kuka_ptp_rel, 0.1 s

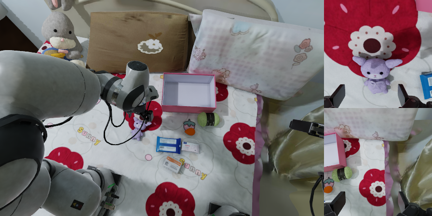R joints -6 -62 -4 -159 0 123 -9, 345 -359 412, 44 -1 -90, -1 -100 1, 90. L joints -8 -1 -7 -152 -1 137 -7, 336 213 86, -24 5 -97, -12 -99 -2, 89. Camera 104 23 867, 39 10 -92, 26 -97 0

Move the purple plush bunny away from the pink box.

L: PTP_REL {A1 -0.06, A2 -0.01, A3 0.04, A4 0.01, A5 -0.01, A6 -0.04, A7 -0.01}
